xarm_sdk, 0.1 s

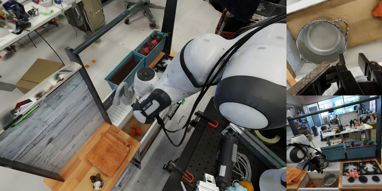R 639 -54 44, 13 -10 -99, 24 97 -7, 30. Camera 369 302 841, 32 -44 -84, -80 -59 0
arm.set_servo_cartesian([639.3, -54.1, 43.9, -176.2, 8.4, 166.7])
arm.set_gripper_position(284)

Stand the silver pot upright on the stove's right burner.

arm.set_servo_cartesian([641.9, -56.7, -2.8, -175.7, 14.9, 165.5])
arm.set_gripper_position(278)
